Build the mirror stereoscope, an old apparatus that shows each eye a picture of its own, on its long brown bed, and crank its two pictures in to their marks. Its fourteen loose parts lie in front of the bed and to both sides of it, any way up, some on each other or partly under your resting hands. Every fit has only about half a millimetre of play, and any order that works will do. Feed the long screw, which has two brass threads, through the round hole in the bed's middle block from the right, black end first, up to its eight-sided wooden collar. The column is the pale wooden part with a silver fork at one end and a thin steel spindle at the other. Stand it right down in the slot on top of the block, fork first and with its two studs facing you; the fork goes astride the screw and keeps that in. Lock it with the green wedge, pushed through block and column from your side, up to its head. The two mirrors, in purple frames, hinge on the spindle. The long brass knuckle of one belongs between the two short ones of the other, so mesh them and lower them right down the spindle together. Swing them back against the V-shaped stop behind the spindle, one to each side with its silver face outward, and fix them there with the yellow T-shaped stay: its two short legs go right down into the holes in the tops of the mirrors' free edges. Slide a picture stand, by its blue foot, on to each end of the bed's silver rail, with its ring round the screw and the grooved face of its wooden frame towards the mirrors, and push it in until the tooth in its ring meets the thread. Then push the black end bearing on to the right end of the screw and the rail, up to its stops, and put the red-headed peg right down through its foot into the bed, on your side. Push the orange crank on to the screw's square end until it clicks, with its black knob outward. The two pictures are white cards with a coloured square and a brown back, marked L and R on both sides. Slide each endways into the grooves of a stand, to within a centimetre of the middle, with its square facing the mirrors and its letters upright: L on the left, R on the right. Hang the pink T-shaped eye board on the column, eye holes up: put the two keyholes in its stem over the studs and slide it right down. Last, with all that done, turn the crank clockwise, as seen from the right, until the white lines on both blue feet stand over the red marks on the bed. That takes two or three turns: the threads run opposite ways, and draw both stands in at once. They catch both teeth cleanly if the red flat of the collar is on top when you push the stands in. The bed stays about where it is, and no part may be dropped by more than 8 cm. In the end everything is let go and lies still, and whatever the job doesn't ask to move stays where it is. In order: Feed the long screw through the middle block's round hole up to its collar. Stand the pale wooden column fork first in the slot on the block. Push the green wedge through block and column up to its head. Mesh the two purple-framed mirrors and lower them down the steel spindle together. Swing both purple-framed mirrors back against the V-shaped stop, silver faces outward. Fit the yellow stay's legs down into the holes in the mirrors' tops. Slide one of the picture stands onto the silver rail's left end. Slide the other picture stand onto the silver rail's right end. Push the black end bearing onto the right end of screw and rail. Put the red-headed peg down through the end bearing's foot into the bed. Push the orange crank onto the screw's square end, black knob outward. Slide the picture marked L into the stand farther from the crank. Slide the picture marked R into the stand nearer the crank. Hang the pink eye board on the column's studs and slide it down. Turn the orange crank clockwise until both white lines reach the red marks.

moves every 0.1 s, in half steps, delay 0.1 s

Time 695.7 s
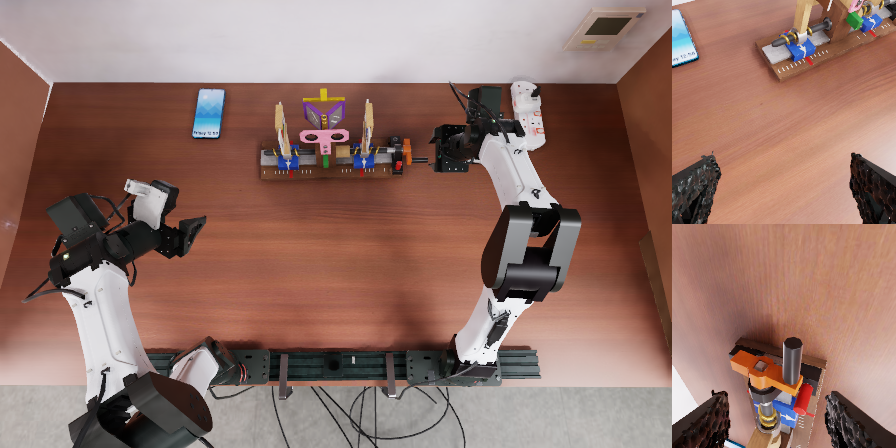C572 R558704361472589535503537407047 L429677313542564565587491452069

R497516493
R499508494
hold
hold
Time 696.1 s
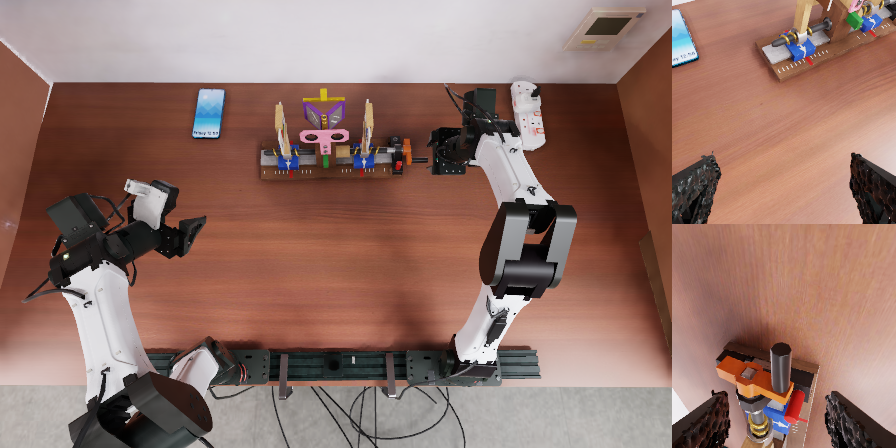C572 R558707360473591533504535406047 L429677313542564565587491452069

hold
R496524499497500501486
R491542499497500501486
R488554499496500499493
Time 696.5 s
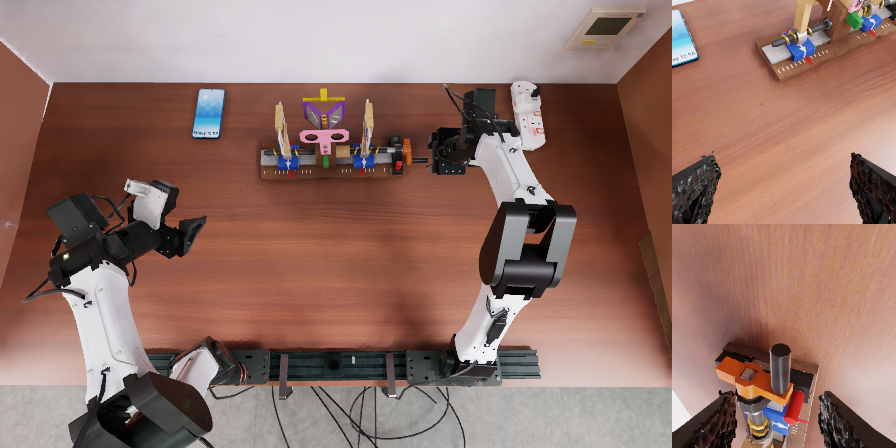C572 R557707361473590533504535406037 L429677313542564565587491452069

R491550492493500500500
R494546491494502501500
R495538497
R493536496
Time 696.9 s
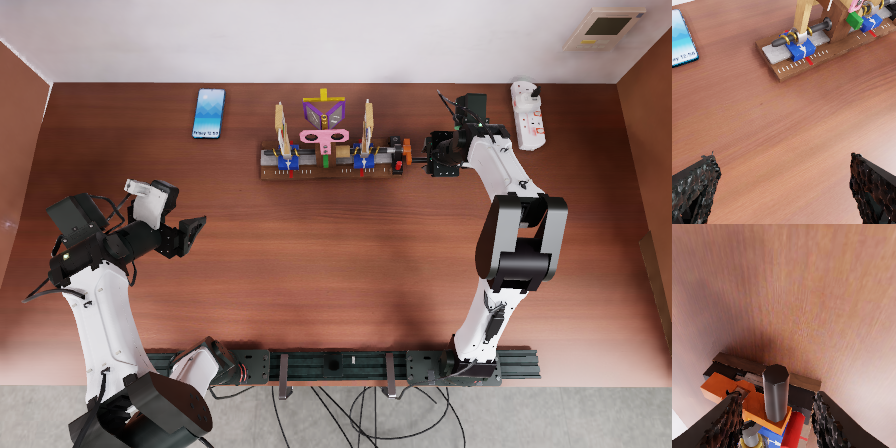C572 R556713362473591533504535406034 L429677313542564565587491452069

R494534494
R495530497
R496524502
R496518507500500500500
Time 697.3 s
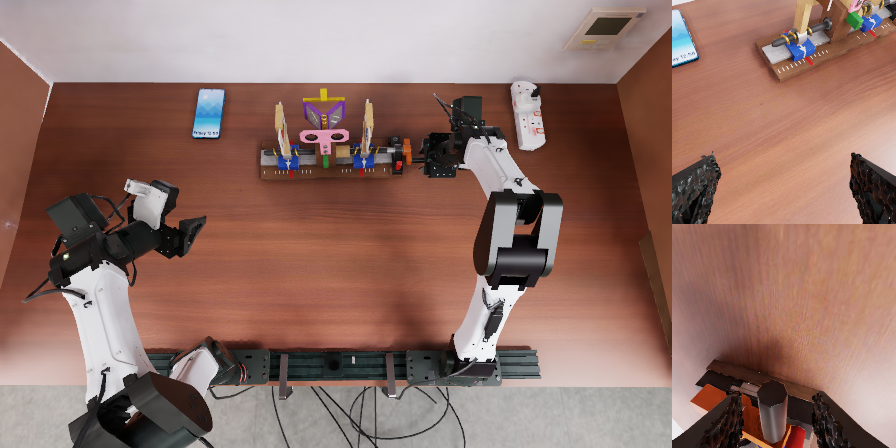C572 R555716362473591532504534406034 L429677313542564565587491452069

R496510514
R497500515
R498498513
R498494513
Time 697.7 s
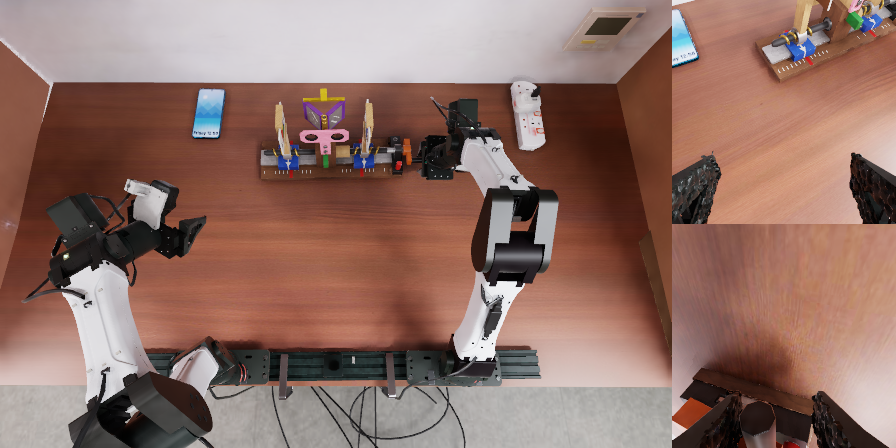C572 R554719362473591530504532405034 L429677313542564565587491452069

R499492512
R499492512
R501492513
R501494510
R500496507
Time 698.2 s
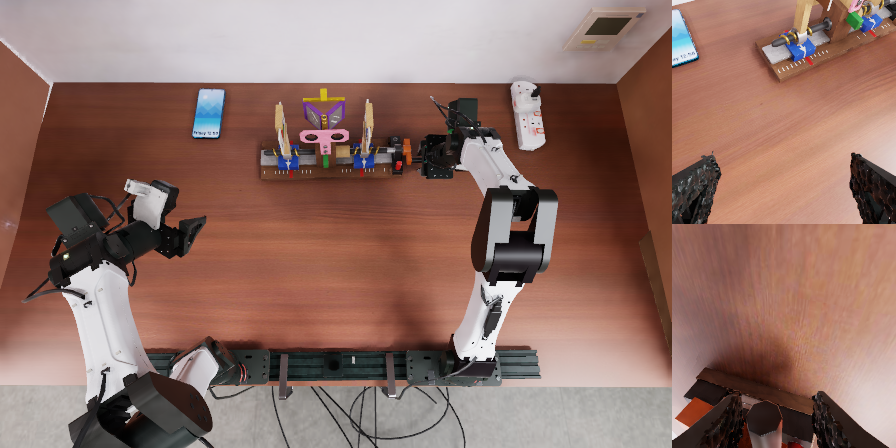C572 R554719363473591531504534406034 L429677313542564565587491452069

hold
hold
R500500500500500500467
R500500500500500500467
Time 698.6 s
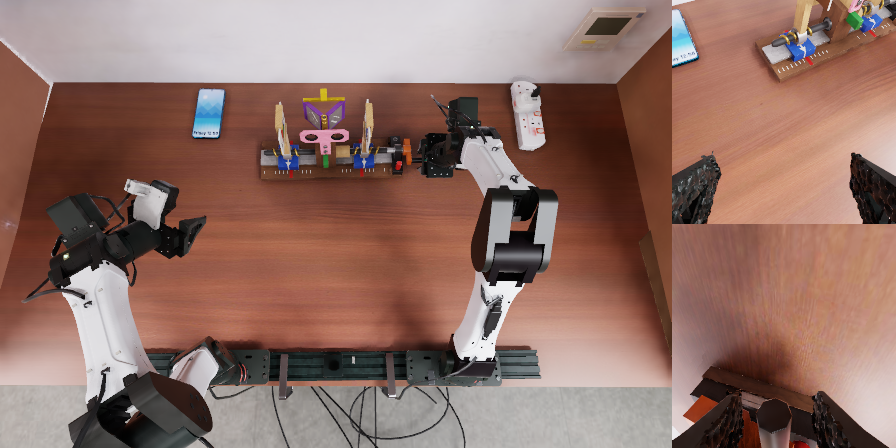C572 R554718364473591532504534406024 L429677313542564565587491452069

R500500500500500500488
R498502499500500500488
R500502500500500500488
R499502497
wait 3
R501478503503500499490
R499454509507500500490
R498450511507500500490
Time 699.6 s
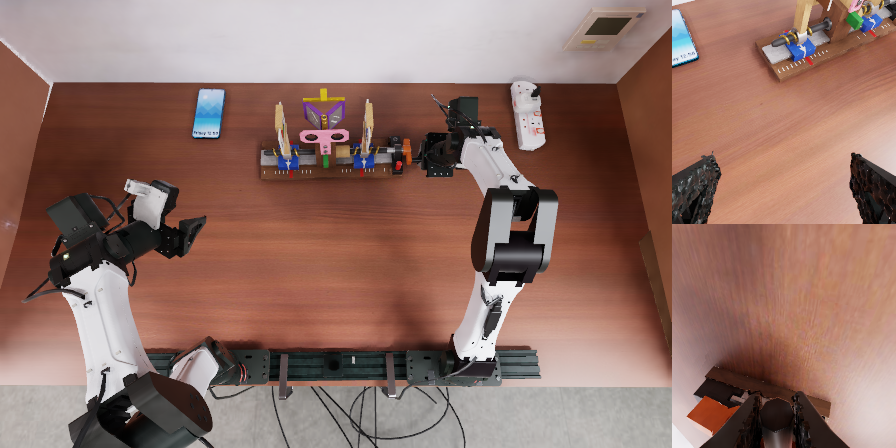C572 R554718364473591532504535406013 L429677313542564565587491452069

R499448512507500500490
R499462512504500501490
R498474513502500501490
R499472519
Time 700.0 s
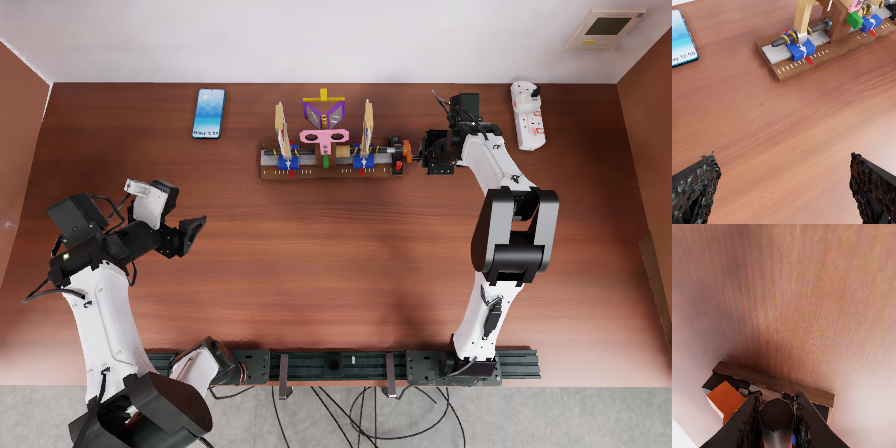C572 R554715365473591532504534406013 L429677313542564565587491452069

R498472521
R499478523
R498480525
R498484528
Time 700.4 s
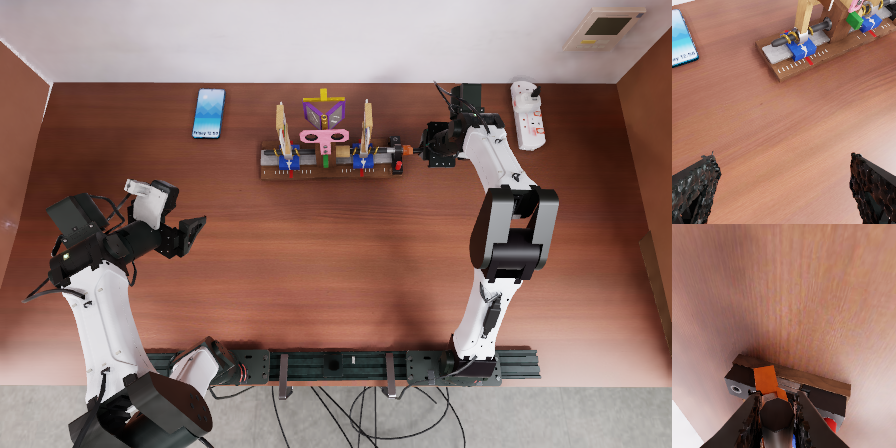C572 R554712368473591533504535406013 L429677313542564565587491452069

R498488528
R498492521
R497498515
R498502511
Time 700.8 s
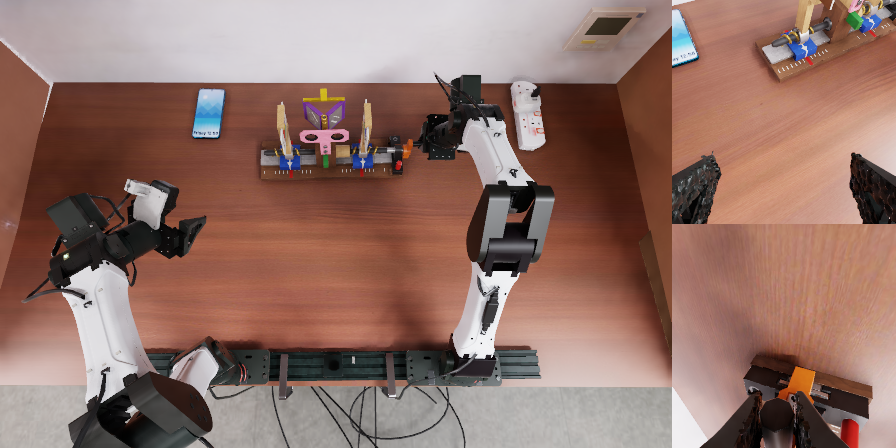C572 R554711372473590533504535407013 L429677313542564565587491452069

R498504511
R497504512
R498504511
R498506511
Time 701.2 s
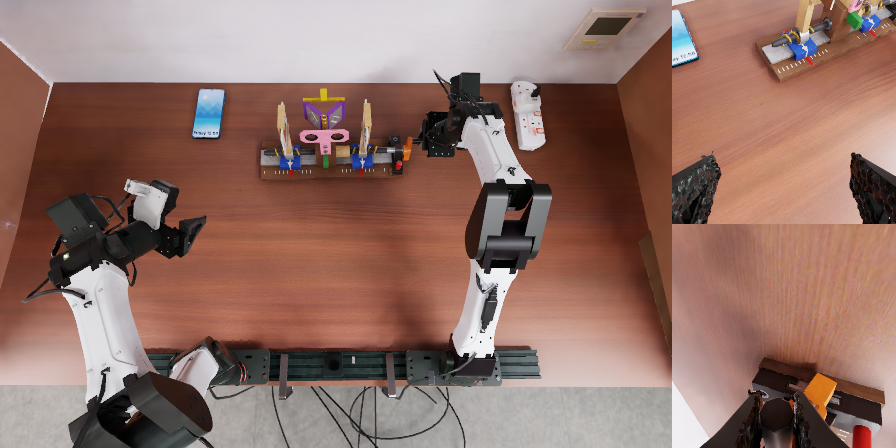C572 R554712374473590534504536407013 L429677313542564565587491452069

R498504506
R498504503
hold
hold
